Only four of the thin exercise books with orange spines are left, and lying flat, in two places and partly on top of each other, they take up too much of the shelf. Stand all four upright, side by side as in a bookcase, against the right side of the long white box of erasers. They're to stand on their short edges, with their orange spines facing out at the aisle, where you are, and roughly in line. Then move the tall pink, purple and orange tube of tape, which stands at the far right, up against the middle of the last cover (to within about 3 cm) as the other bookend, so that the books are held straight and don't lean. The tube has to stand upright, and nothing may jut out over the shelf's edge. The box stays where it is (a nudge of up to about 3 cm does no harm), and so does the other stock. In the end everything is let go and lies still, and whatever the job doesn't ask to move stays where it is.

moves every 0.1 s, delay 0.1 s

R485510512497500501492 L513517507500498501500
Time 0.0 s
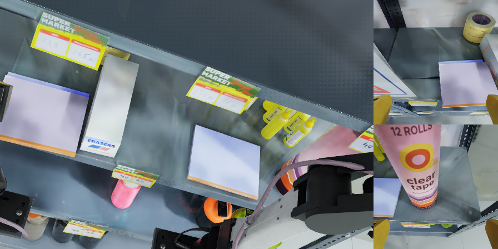C552 R665663330510555583599498489094 L471659357513551585599497486094

R471520523495501501492 L525534514500496502500
R456524532493502503488 L531546522499496504500
R452522533493503504491 L530549524497499505500
R452524532493505506487 L530547530497502505500
R453527530493506508491 L527545534497502506500
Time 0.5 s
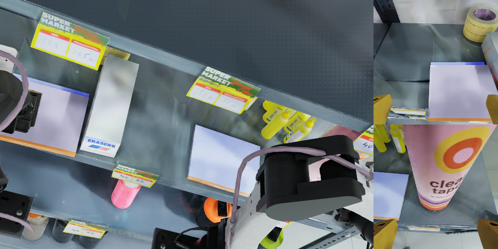C552 R653672341512560579599492491076 L482674365507550586600497493094

R453529529494506509488 L526545535495508508500
R455530528494507509491 L528547534494513509500
R459533530495507508494 L518543532494513508500
R464534532495507508500 L514540530494514507500
R468535535495509509500 L508530533493516507500
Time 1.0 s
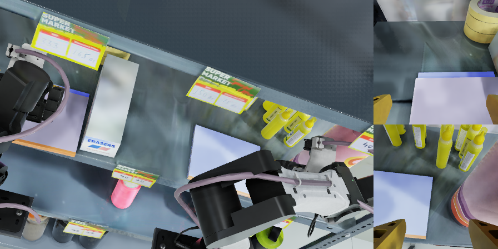C552 R632686358510565575599491495060 L490690384506550586600503491094

R471536536495510508500 L505522536491519507500
R473536535495512507500 L503523536490520508500
R476536534495514506500 L506521536491522507500
R475536532496515505500 L510504527497518504500
R474537530496516504500 L510493517501513501500
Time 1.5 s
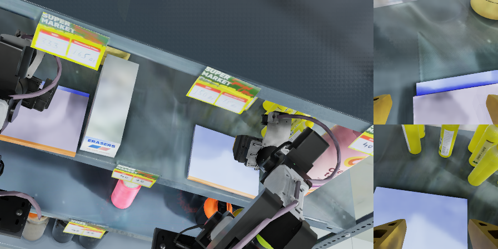C552 R619697376508565576600492497060 L488704396512565575597510477094

R486528514496515503500 L509484512505508499500
R502513502497514502500 L506483512505505499500
R510502498499511500500 L504484511505503499500
R507498500500507499500 L503484511505502499500
R504498501500504499500 L502488509504501499500
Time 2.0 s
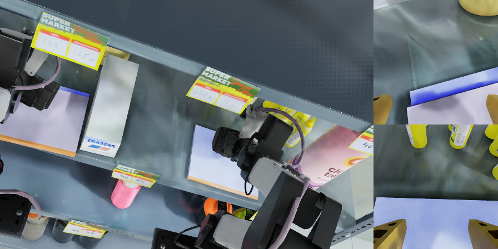C552 R613706381512569572599496487060 L490703398518565574594511468094

R503498502501503499500 L501493505
R502498502 L500498502
R501498501
hold
hold
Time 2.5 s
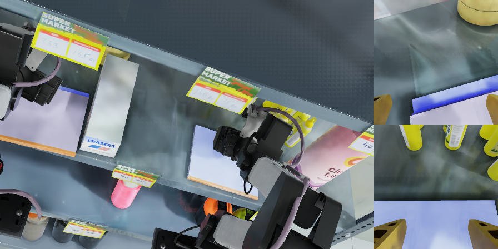C552 R614705381515568571599495484060 L491701399519563576594511468094

R501500519501498501500 L502506518497500500500
R502500537501496501500 L503512536495500500500
R504510544496496503500 L504524541490500501500
R505515545493497504500 L504533534486500501500
R504518532493498504500 L503531520488500501500
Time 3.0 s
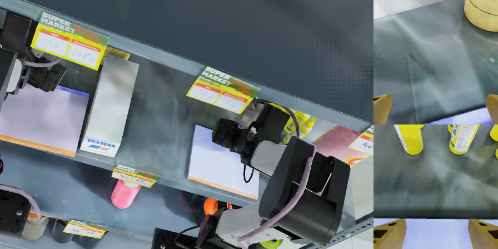C552 R615710390512572568599496486060 L492706411518568571594509467094

R501517519495498503500 L502526508490500501500
R500513510496499502500 L501522499492500501500
R500510510497499502500 L501520498493500500500
R498512500495499503500 L499524483487500501500
R495516489491499503500 L498528468482500502500
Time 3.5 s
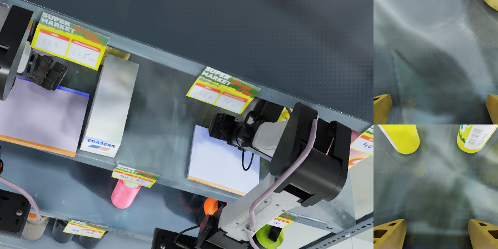C552 R616717396509578562599499487060 L492715415517577561594506466094

R494517481487499504500 L497529458478500503500
R493518475484499504500 L496529453476500504500
R492517471484499504500 L495527452478501505500
R492517469484499504500 L494524454480501505500
R493516469485499503500 L494523454481502506500
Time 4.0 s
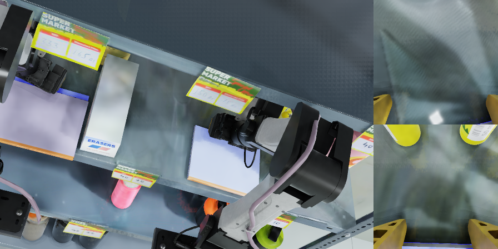C552 R615717393507583556599501487060 L492717409517585550594500467094

R493516467485499503500 L493522455482502506500
R494516465484499503500 L492521455482502507500
R494516464484499503500 L492520454482502508500
R495515464484499502500 L491520454483502508500
R495515462484500502500 L491520454484502508500
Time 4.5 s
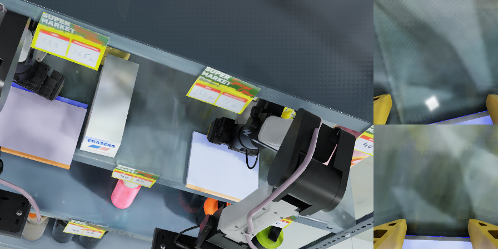C552 R613717387504588547599502488060 L491716402516590539594497467094

R496516468486500502500 L492520459487503507500
R497516474489500502500 L492521464488503507500
R498516477490500501500 L493521467489503507500
R498516477490500501500 L493521467489502507500
R498516478490500501500 L493521467489502507500
R498516477490500502500 L493521467489502507500
R498516478490500501500 L493521468489502507500
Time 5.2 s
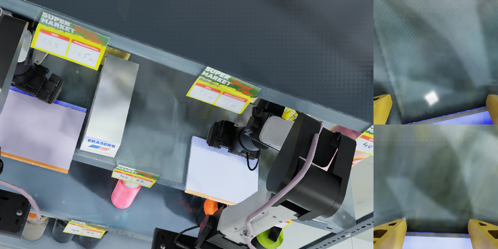C552 R612716384503590543599502488060 L491716399515592536594497467094

R497516478490500501500 L493521470490502506500
R498516478490500501500 L494521471490502506500
R499516477490500501500 L494522471490502506500
R499516478490500501500 L494522471490502506500
R498516478490500501500 L494522471490502506500
R497516473490500502500 L495515478492502505500
R497516469489500502500 L497508485494501503500
R496517466490500502500 L498501493497501502500
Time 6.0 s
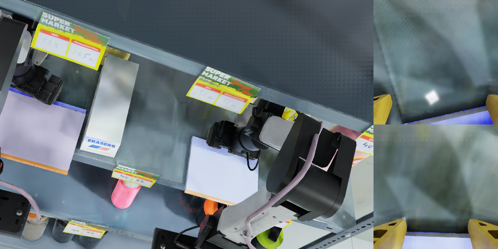C552 R612716383503591542599502488060 L491716398515592536594497467094

R496517466490500502500 L500493502500500500500
R497506484496499501500 L501478502510500499500
R499494503501499500500 L501463501521500498500
R500485501510500500500 L502462487528502499493
R502476498518501500500 L503472474528503501493
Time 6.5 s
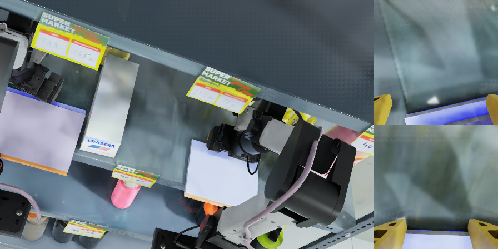C552 R612716381503590542599502488060 L491709397516587546594500466093

R505471480517505509500 L507487463523505506488
R506472465510508519500 L509493463521506510491
R503479458506509527492 L510493467516506517487
R497483461508507529492 L509495468509505522491
R493487466511506529492 L506494473506503525489
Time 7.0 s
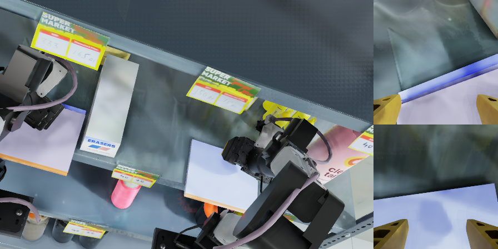C552 R617707367498585552594519471054 L497702382519571568586521454073

R491488470513506527500 L502492478506500525492
R491488475514508526494 L506482486510499523489
R493487478515509524500 L512475491513500521493
R499487482515511523500 L521473493515501520500
R506486484515512521500 L529474493516501518500
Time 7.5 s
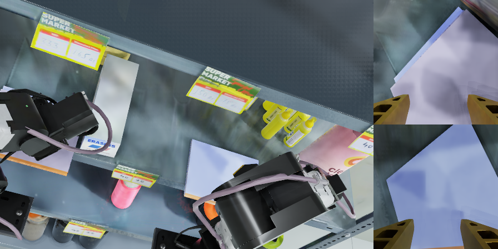C552 R615706351479577560569555453045 L503703368501576566559553439057

R515484487515512518500 L539476493518502516500
R524482488516513515500 L545479491519502513500
R527486486516514513500 L547486488520503511500
R527490484515515513500 L548491485520504509500
R527496485516515513500 L539501484520505510500
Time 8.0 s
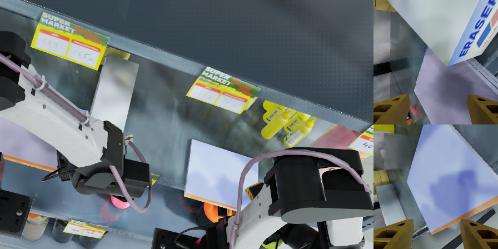C552 R618704341469558575527581448045 L518699360482559578520580444057

R527501487516515513500 L531507484519506510500
R526506490516515514500 L520512485519506511500
R525510491516516515500 L514514485518507511500
R520505495512512508500 L511509491513505503500
R515500499508507501500 L509503496508503495500
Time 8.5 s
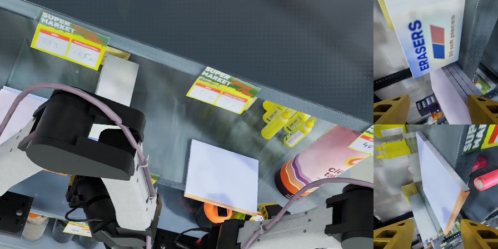C552 R624708336470538587496591459045 L524704354477537590490591460057

R512495501505504496500 L509496499505502492500
R511495501504504496500 L508496499504502493500
R509495501504504497500 L507497499503502494500
R509496500504504497500 L507497500503502495500
R507497500503503498500 L505498500502501496500
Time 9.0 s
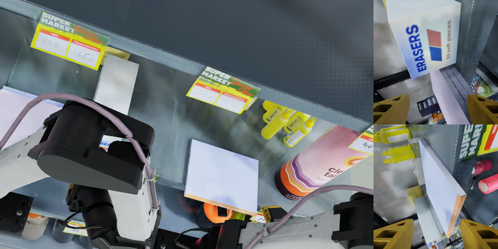C552 R625708336473535590494592462045 L525704353479535591493593463057

R505498500502502498500 L504498500
R502499500
hold
hold
hold
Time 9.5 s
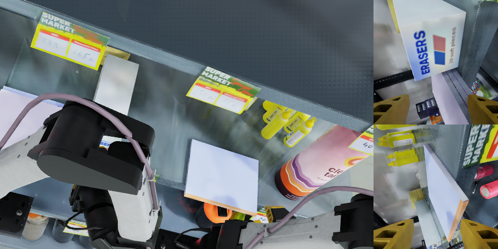C552 R627707336476534591496593464045 L526704353481534592496594465057

hold
R500508500506499500500 L497510498506500500500
R500516500513498500500 L495519497512500499500
R499522501518498498500 L492526497517500498500
R499523501519497494500 L492527497519500494500
R497514511513498492500 L488517504514500491500
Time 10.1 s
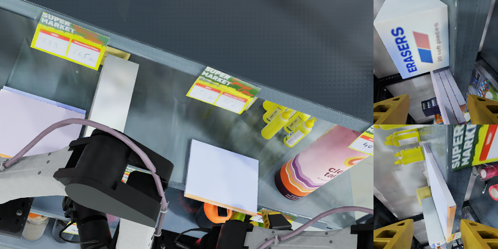C552 R627712336474519594491597478045 L524710352481520596489597478057

R493506520507499492500 L482508511507500490500
R491499527503499493500 L477499516503499491500
R488496530 L474497518501499496500
R492492520501500499480 L474495518500498497500
R497489510500502500480 L476493517
